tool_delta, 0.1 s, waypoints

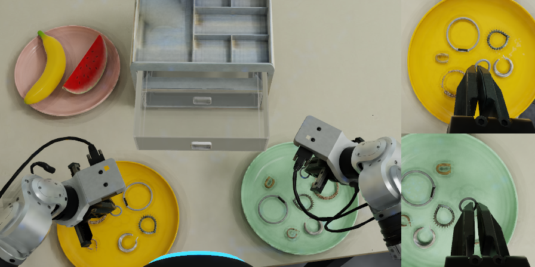R 178 819 302, -42 87 25, 51 0 86, 4. L -146 806 233, 46 87 20, 42 -1 -91, 2. Camera 874, 0 91 41, 100 0 0

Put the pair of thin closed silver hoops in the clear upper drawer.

R509499488501502500496 L499500500500500499498
